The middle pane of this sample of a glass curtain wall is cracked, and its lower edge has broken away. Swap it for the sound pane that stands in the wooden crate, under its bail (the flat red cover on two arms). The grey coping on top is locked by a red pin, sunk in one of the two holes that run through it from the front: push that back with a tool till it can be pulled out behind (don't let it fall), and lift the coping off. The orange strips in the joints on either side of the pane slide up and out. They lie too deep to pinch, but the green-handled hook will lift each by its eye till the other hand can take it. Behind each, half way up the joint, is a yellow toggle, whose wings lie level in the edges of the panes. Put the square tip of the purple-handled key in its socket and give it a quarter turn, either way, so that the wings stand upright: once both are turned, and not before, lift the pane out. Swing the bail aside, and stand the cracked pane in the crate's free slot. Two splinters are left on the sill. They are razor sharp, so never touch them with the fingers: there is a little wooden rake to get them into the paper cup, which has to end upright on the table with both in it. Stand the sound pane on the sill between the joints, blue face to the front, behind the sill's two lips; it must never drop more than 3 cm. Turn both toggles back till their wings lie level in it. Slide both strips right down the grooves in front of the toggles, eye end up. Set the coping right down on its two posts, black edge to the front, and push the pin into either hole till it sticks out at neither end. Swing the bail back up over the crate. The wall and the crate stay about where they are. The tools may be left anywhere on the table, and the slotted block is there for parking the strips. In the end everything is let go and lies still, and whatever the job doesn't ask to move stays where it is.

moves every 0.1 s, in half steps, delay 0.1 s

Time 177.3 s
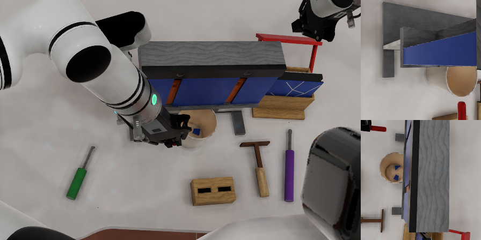C565 R578654362485597521486476596000e635569317 L531678320548588506587452510008e445594290

R555514517508502506500 L499468512501498484492
R551522516508502506500 L497468512501496484492
R551532517512498509500 L501458516501498480492
R569542517512502507500 L499452520501498478492
R549530512508502506500 L497468510499496484492
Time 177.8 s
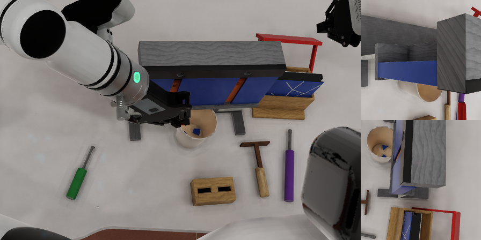C565 R591661366478593531487466593000e649574308 L532666324563577508577437508008e440593283

R545532512508500506500 L496480504500496490492
R549538514512500509500 L498478506500500490492e493498488
R565548513512502507500 L500474510501500488492
R546534508506502506500 L498482508500498492492
R539538512508502508500 L498496500
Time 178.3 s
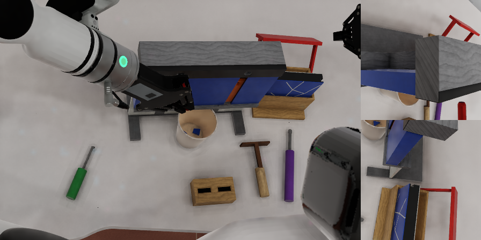C565 R603669369473588539488457589000e658581299 L532660326570571509571430508008e438594280

R533550516515500511500
R545564512515502511500
R530546509508502510500
R515550511509502512500
R503554518515500513500
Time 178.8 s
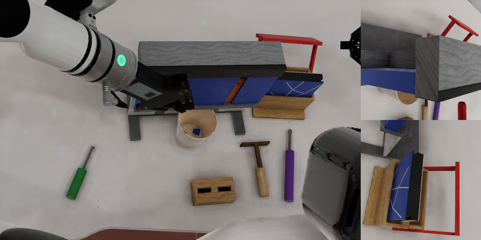C565 R610680375465579549489444582000e661592291 L532660326570571508570430509008e438594279

R504560508511502513500
R500550506509502512500
R500536506506504510500
R496530502504504508500
R496524504504502508500
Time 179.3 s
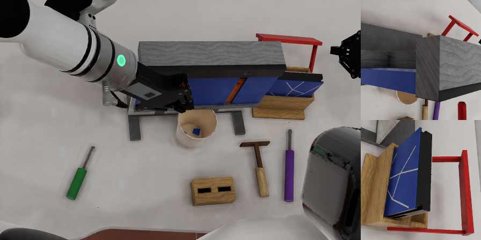C565 R610691378459572556494436577000e658607286 L532660326570571508570430509008e438594279

R496522502502500506500
R496520500500502506500
R494516502502500504500
R496516502502500504500
R496518500502500504500
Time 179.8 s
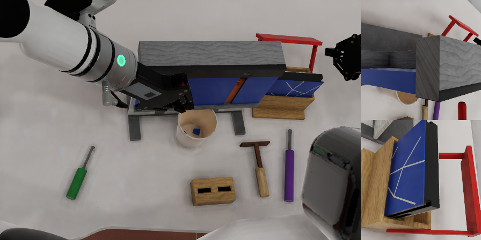C565 R610695379457568559495433574000e655613284 L532660326570571508570430509008e438594279

R496516500502502504500
R496510498
hold
hold
hold
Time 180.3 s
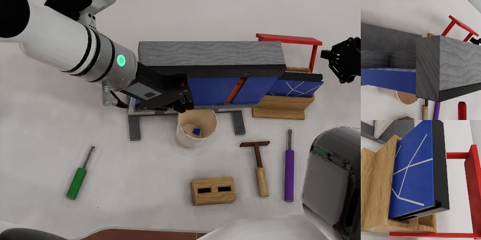C565 R609697379456567560497433574000e653616283 L532660326570571508570430509008e438594279

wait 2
L498498506500498500508
L495498512
L497496510
L500496508502500500500
L500496510
L500496510
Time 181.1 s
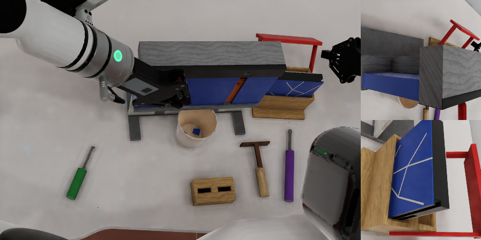C565 R609697379456567560497433574000e653616283 L530660329569571510571430509009e438594280

L502496510
L502498510
L502498508
L502498510
L501498514
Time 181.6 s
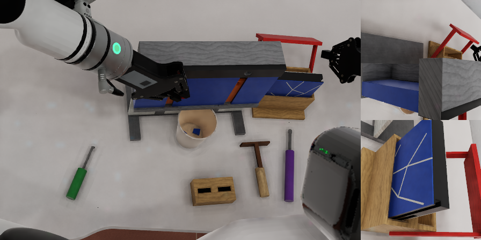C565 R609697379456567560497433574000e653616283 L530660331570571510570430509009e439594281

L503498512
L502498510
L503500512
L502498510
L500498510
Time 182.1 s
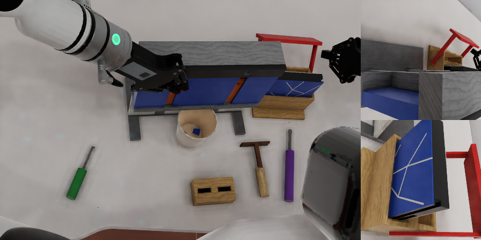C565 R609697379456567560497433574000e653616283 L530660334570571510570430510009e440594283

L501500512
L502500508
hold
hold
hold
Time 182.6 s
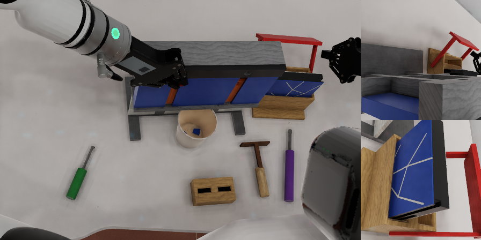C565 R609697379456567560497433574000e653617284 L530660336570571510570430509009e441595284

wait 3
R496508504 L500498500500500500514
R491518510 L500498500500500500509
R481524519 L503498482500498500505
R475524523 L504498466
R473514513 L501504470506506510481
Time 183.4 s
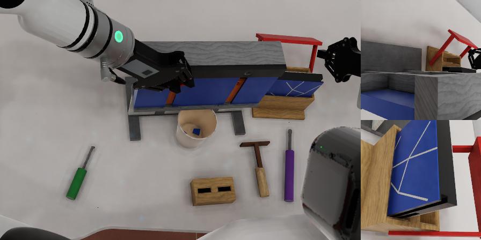C565 R608701382457567560497432574000e650619286 L531660332570571510570429509018e441593284

R470504503 L495504484513512519481
R484492493502492498500 L500498496519518523492
R493484486504486496500 L498498504521520527500
R501478476506478492500 L500498506521520527500
R499472470507474490500 L500496506521520527500
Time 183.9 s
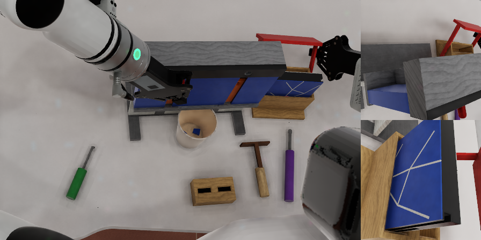C565 R605699381453567558489431571000e649619286 L530661329555583512583446490000e442586288

R498474466509472488500 L498498504519522529500
R500476464511468485500 L500498504521522529500
R500482466511470487500 L502498504521522527500
R498486468513472487500 L504498502519522527500
R497490470513472487500 L504496502519520527500
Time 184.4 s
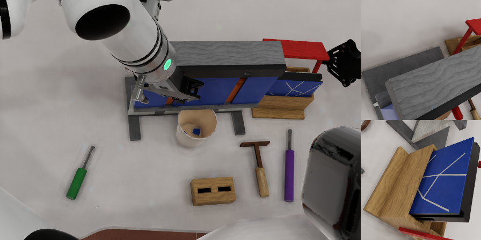C565 R605694373447567553463426556000e654616282 L529662330535592518590472468000e450578298

R497492470513470487500 L506496500521522527500
R497496476509478490500 L504498500519524527500
R497498480508484494500 L504498502519524527500
R497498488504490496500 L506498502519520527500
R496500492 L508498498519520527500
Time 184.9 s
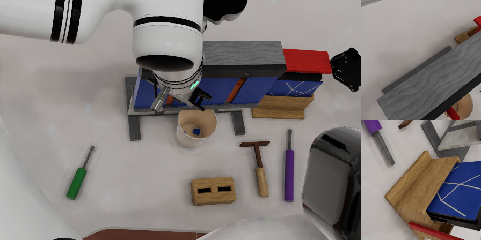C565 R605692369444566550448425542000e656615279 L529662330515594530586502450000e462574307

R502494492 L508498504513516517500
R507490490 L506498510506512510500
R517482485 L497500520504504506500
R523474485e513494477 L497500522
R535464476500500500540e518488467 L497500522
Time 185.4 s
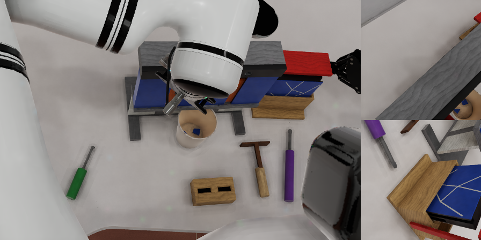C565 R608688367444566549448425542000e658614277 L529662334508593536581515443000e470572311

R540460464500500498540 L499500522
R531476474498500498531 L499500514
R525478481500500498511 L499500512e494490498
R523474479 L497502514
R517484485 L499498512
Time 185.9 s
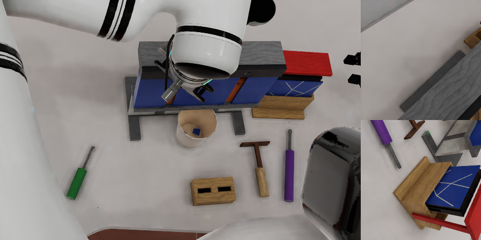C565 R615680361444566550448425541040e662610271 L529662337508593535581514443000e470571310

R508496494 L500498508
L502498490
L503498474
L494488462500502500540
L482476461500502500540
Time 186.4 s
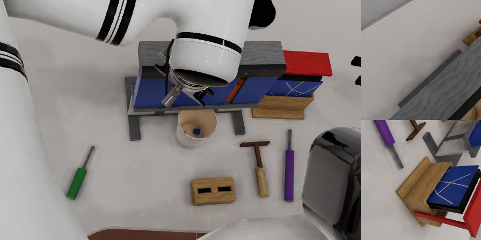C565 R616680360444567549448426541040e663609269 L529662333509593535581514443009e469570310

Re494510500 L471468477500500500530
Re494512498 L469470488500500500511
R496504496 L472474495
R498504496 L476480493
L480484495
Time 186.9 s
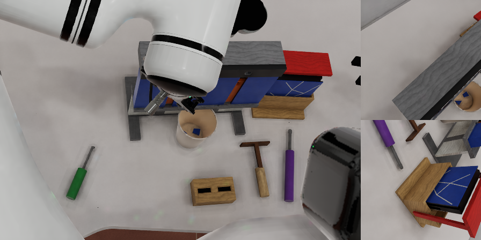C565 R616680360444567549448425542040e662610269 L522654329509593536581514443039e463565307

L486490495
L490492497
L490492497
L490490495
L490490495
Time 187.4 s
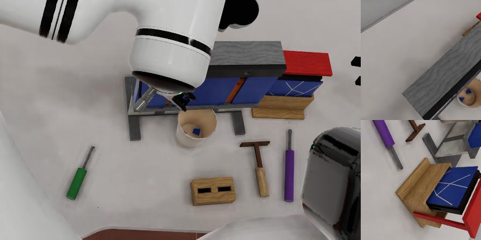C565 R616680360444567549448425542040e662610269 L520652328509593536581514443039e461562305

L490492497
L494496498
Re494508502
Re494508502
hold
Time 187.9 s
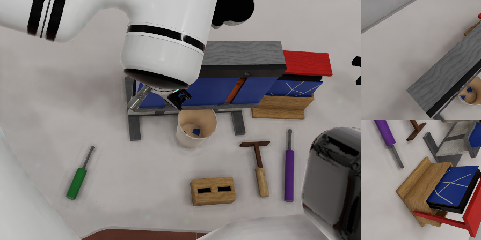C565 R616680360444567549447426541040e662611268 L518651328509593536581514443039e459561304

hold
hold
hold
hold
hold
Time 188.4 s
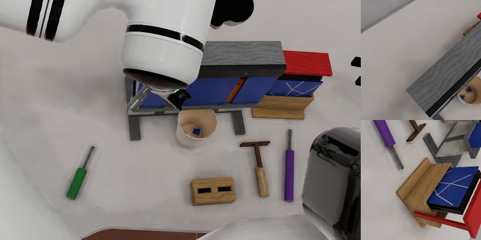C565 R616680360444567549448426541040e662611268 L519651328509593536581514443039e459561304

hold
hold
hold
hold
hold
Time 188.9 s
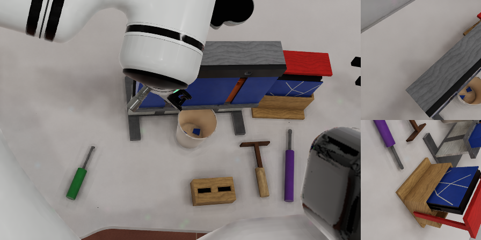C565 R616680360444567549448426541040e662611268 L519651328509593536581514443039e459561304

hold
hold
hold
hold
hold
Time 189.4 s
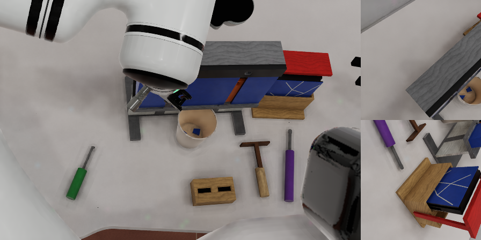C565 R616680360444567549448426541040e662611268 L519651328509593535581514443039e459561304

done
